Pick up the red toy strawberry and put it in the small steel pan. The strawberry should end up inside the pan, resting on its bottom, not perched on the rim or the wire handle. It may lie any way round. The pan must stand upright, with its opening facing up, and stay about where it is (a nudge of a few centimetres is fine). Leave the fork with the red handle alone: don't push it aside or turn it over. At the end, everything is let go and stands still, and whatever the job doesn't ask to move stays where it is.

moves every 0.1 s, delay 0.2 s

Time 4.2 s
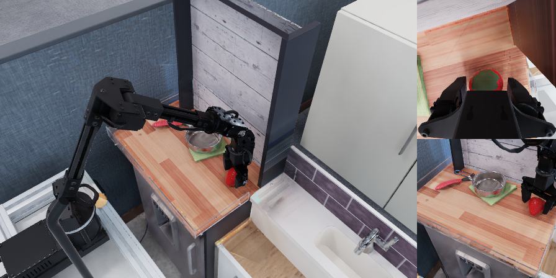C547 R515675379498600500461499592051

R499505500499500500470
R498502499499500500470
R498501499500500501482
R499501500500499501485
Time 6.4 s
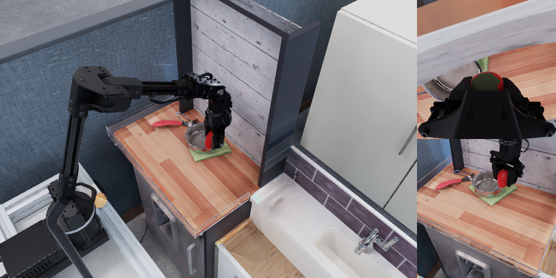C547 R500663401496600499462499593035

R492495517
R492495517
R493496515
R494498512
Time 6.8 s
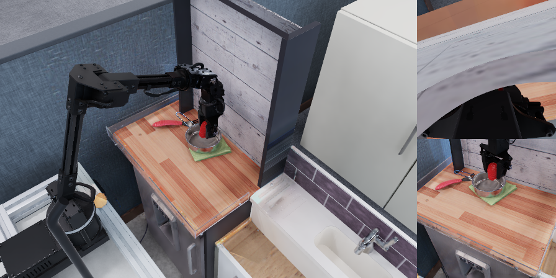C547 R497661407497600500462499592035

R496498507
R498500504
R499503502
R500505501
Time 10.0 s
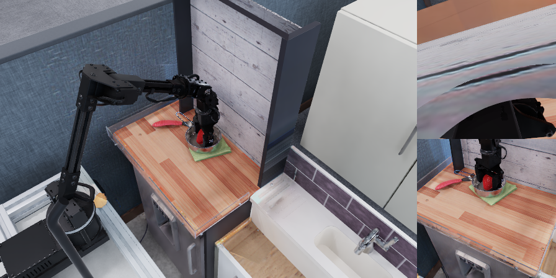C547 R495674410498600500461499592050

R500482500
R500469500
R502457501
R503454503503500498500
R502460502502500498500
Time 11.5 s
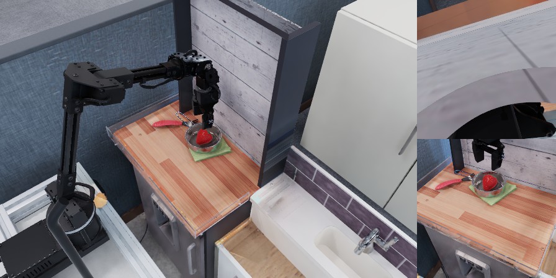C547 R495656410497600499461500592050

hold
hold
hold
hold
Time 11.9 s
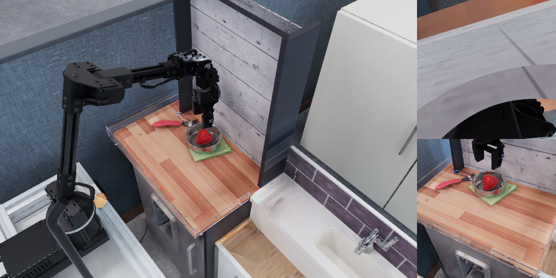C547 R495656410497600499461500592050

hold
hold
hold
hold
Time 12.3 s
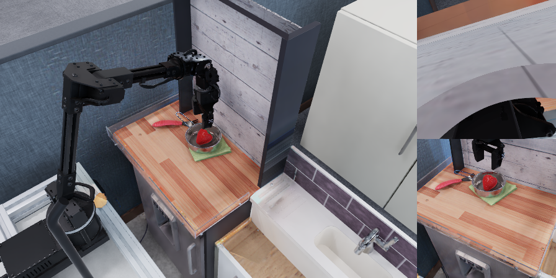C547 R495656410497600499461500592050

hold
hold
hold
hold
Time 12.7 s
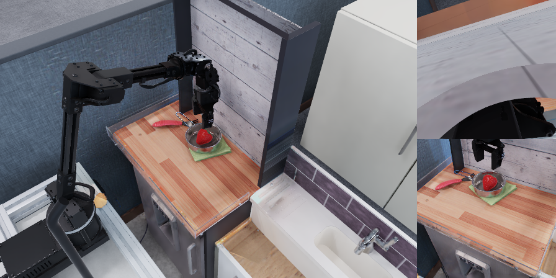C547 R495656410497600499461500592050

done
